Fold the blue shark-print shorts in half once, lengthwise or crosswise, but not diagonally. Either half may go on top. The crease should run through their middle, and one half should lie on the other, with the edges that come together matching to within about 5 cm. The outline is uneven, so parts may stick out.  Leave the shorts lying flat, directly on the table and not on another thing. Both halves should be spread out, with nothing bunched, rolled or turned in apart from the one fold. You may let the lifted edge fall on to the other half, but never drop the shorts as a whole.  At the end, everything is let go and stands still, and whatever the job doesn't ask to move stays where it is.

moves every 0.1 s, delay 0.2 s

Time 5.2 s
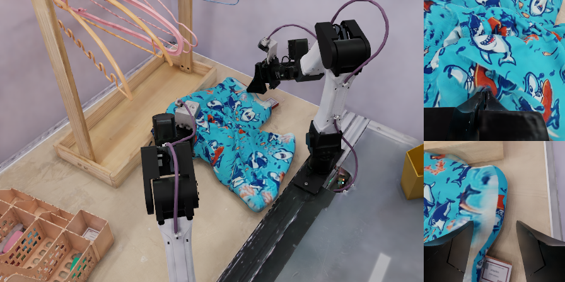C547 R533721520421542545554513583061 L486723458535540584593497463000

L508489506504504500500
L505493504502503500500
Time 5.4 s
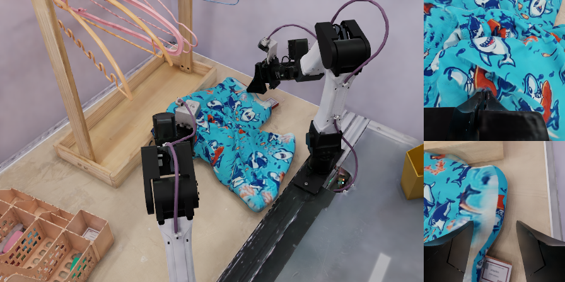C547 R533721520421542545554513583061 L487722459536540584592497462000

L501497501
hold
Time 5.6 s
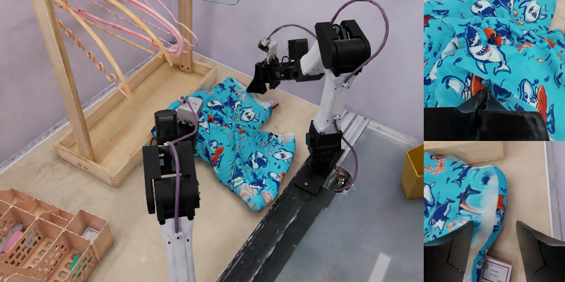C547 R533721520421542545554513583061 L488720460538538584592498460000

hold
hold
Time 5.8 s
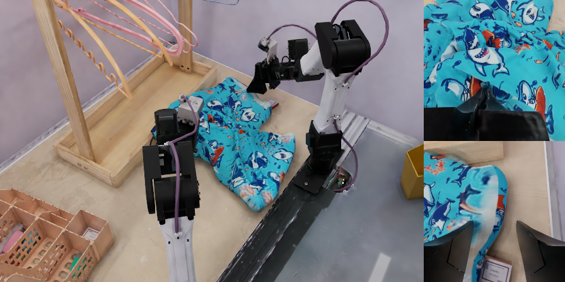C547 R533721520421542545554513583061 L489719460539537584591498459000

hold
R496509504 L501511504
R491517509 L503521509
R492518509 L503520509
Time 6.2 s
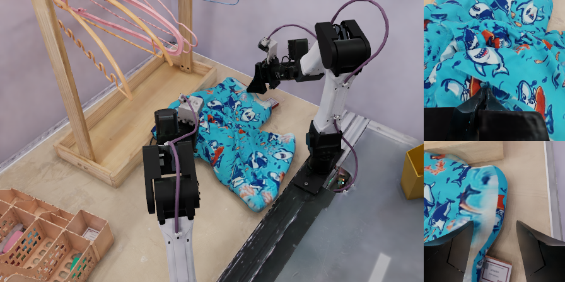C547 R533721520421542545554513583061 L489719460539538584591498459000

R493523508 L503521507
R495518510 L502514506503498500500
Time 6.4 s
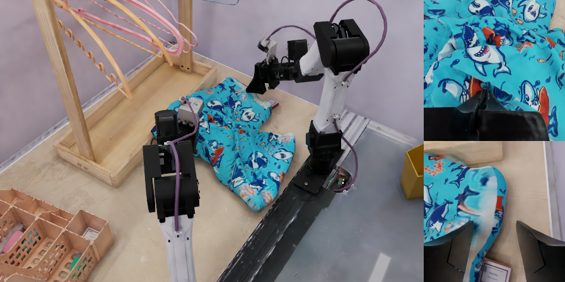C547 R532723521421541544554514583061 L489723461539539583591497459000

R496517511 L501511508504498501500
R497516508 L501512506503498501500
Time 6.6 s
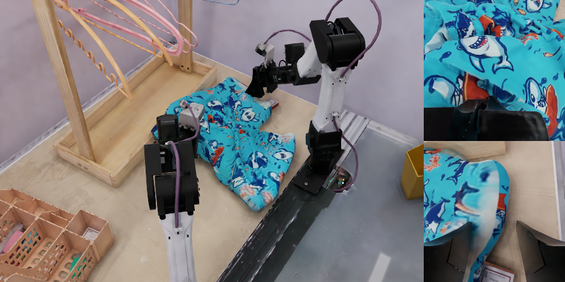C547 R531726521420542543553515583061 L489728461540540583591497458000

R498513506 L500515502
R499512504 L499518498
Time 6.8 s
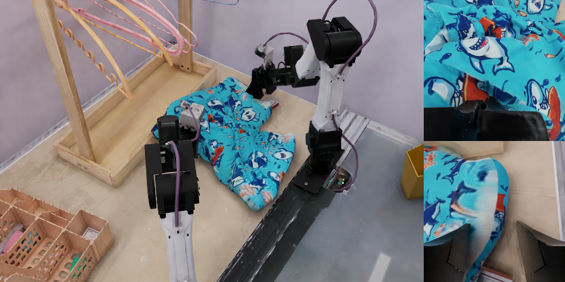C547 R531728522420541544553515583061 L490728463540537584591498458000

R499515502 L499521496498498500500
R500517500 L499524494497498500500
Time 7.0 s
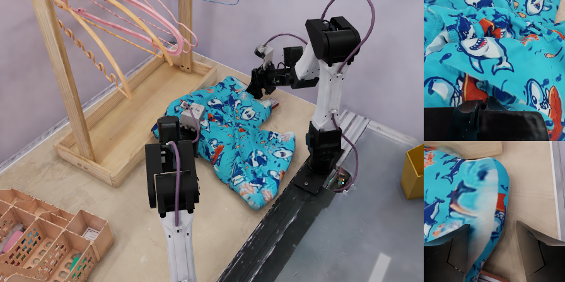C547 R531729523420540545553514583061 L490728464540536585591500458000

R500517499498500498500 L499524493496498499500
R501518497497500497500 L498527491495498499500
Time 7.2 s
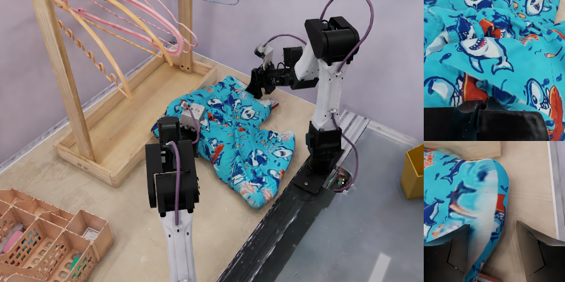C547 R530729524420539545553513584061 L490728464540534585591501458000

R502521496496501497500 L498530489494497499500
R502521496496501497500 L498531488493497499500
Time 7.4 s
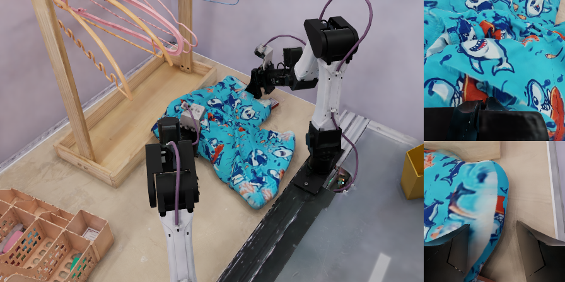C547 R530729524419538545553512584061 L490728465540533586591501458000

R502521496496501497460 L498531487492497499500
R503521495495501496460 L498531486492497499500
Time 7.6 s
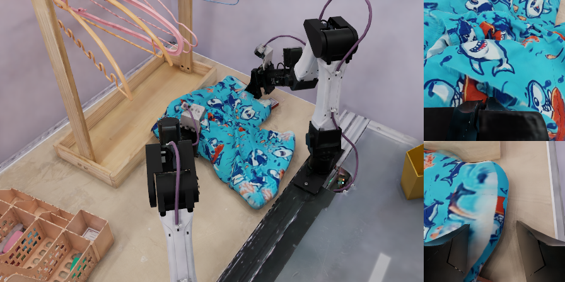C547 R530729525419537545553512584061 L490728465540532586590502457000

R504521496495502495460 L498531486491497499500
R506523495494503495477 L498531486491497499500
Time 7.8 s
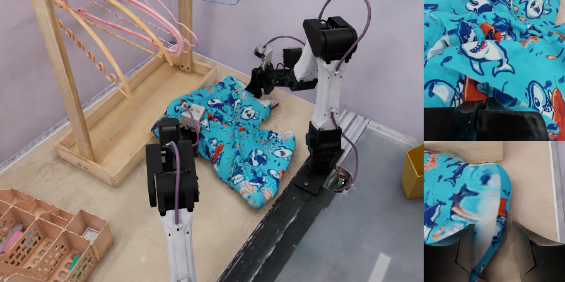C547 R529728524418536544551512585036 L490728465540531586590502457000

R505523493493502496482 L498531486491497499500
R503522491493501496487 L498530486491497499500
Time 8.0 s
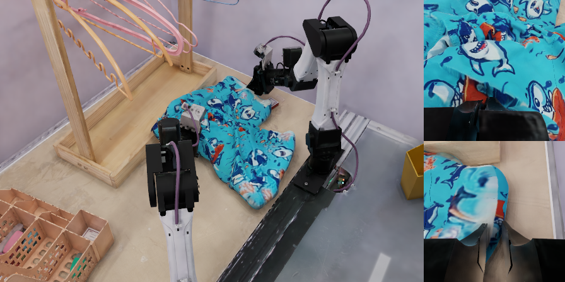C547 R529728525419536546553510584016 L490728465540531586590503457000

R503519491493500496487 L498530486490498499500
R503519491493501496487 L499528487489498499500
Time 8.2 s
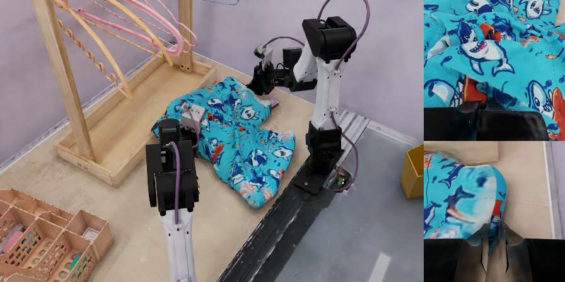C547 R530729526419536547553510584013 L490728465540530587590503457000

R503519491493500496490 L498529487489498499500
R504519491493501496490 L499529487489498499500
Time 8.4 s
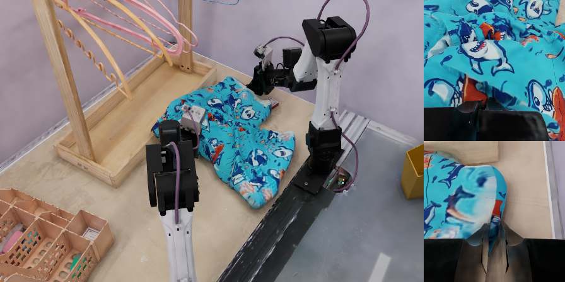C547 R529729526419536547553510584013 L490728465540529587590504458000

R503519491493500496490 L499528487489498499500
R503519491493501496490 L499528487489498499500
R503519491493501496490 L498529487489498498500
R503519491493501496490 L499528487489498498500
R503519490493500496490 L499528487489498499500
R503519490493500496490 L498528487489498499500
R500504491493500497490 L499528487489498499500
R498490492492500496490 L498528487489498499500
R496480492492500496490 L499528487489498499500
R493468487493499498490 L498528487489498499500
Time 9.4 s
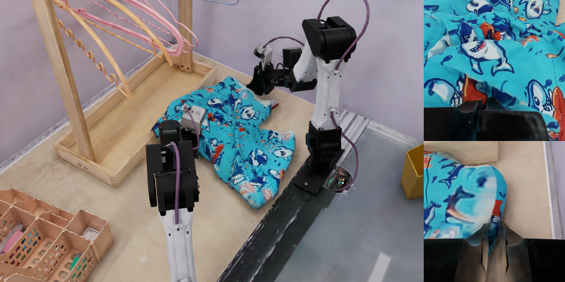C547 R530729526419537547553510584013 L490728465540529587590504458000

R488458482496497500490 L498528487489498499500
R485453477497495501490 L498528487489498499500
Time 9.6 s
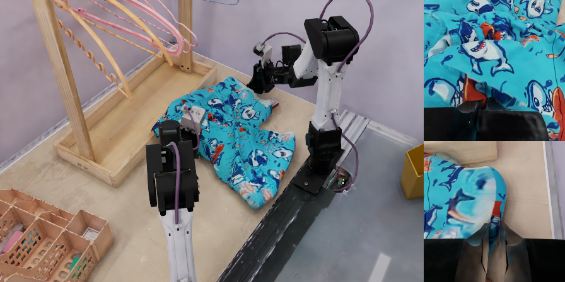C547 R530727525421541547555512582013 L490728465540529587590504458000

R486464479496495502490 L498527487489498499500
R485467474495494502490 L498527488489498499500
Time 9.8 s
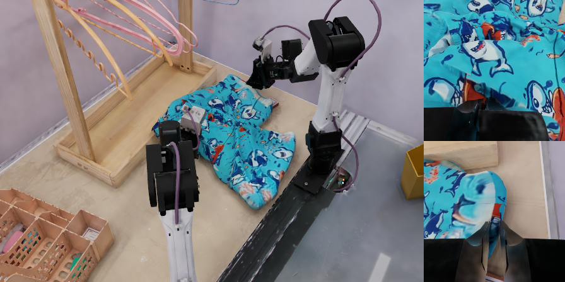C547 R529721524422541548556511582013 L490728465540529587590504458000

R484470471494495501490 L499527488489498499500
R482463466494495501490 L498527488489498499500
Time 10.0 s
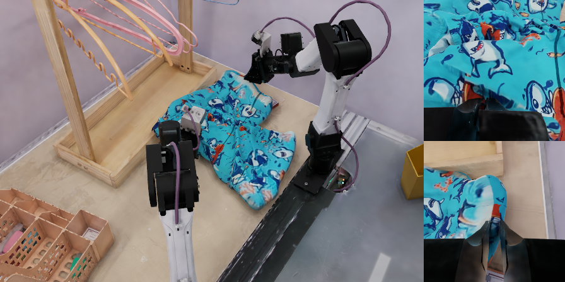C547 R528714523422540548555510583013 L490728465540529587590504458000

R484468469494494502490 L498527488489498499500
R485469469494495502490 L498527488489498499500
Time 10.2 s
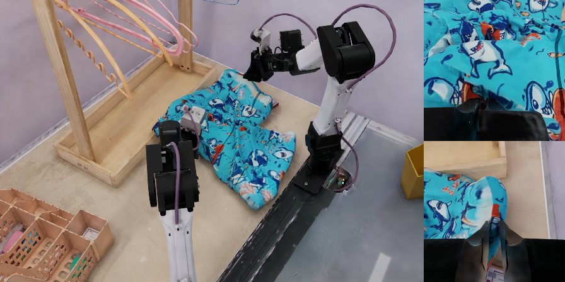C547 R527712521422541548556510582013 L490728465540529587590504457000

R486468473496497501491 L498527488489498499500
R483460471498497501491 L498527488489498499500
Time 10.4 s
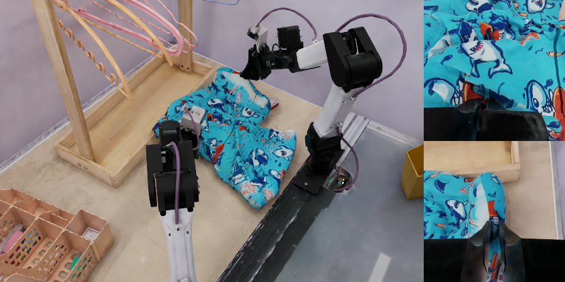C547 R523706515420541544553512584010 L490729465540529587590504457000

R487461480500499502491 L498526488489498499500
R489461481501500502492 L498526488489498499500
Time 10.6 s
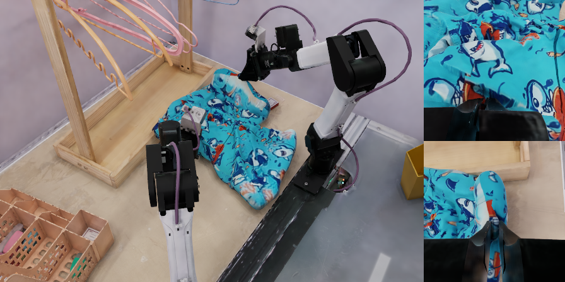C547 R522705512420543541551515584009 L490729465540529587590504457000

R488463480 L498526488489498499500
R484459474 L498526488489498499500
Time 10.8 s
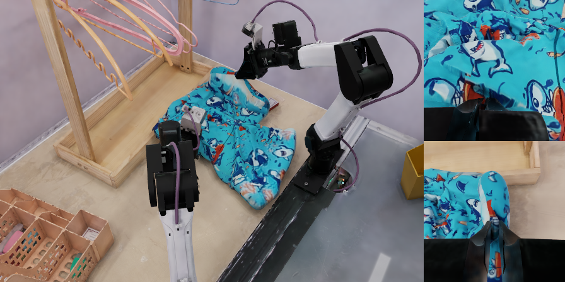C547 R519699507418543539549515586009 L490729465540529587590504457000

R487462480 L498526488489498499500
R486466475501501501492 L498526488490498499500
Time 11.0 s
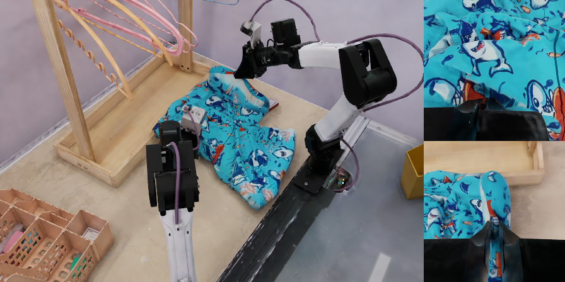C547 R517696504419543539549514586009 L490729465540529587590503458000

R484472471501501500492 L498526488490498499500
R480470464502500500492 L498525488490498499500
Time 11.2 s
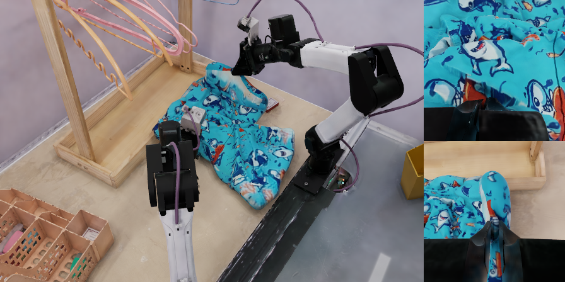C547 R515690500419542540549511587009 L490729465539530587591503458000

R484474470 L499525489490498499500
R484480468500501501492 L499525488490499499500
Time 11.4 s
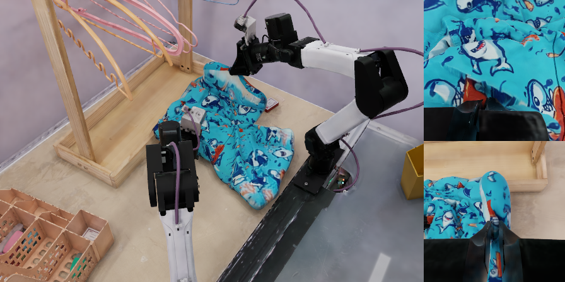C547 R513688497420543541549507587009 L490729465539530587591503458000

R482486466501502499492 L499525489490499499500
R478487458503502498492 L499525489490499499500
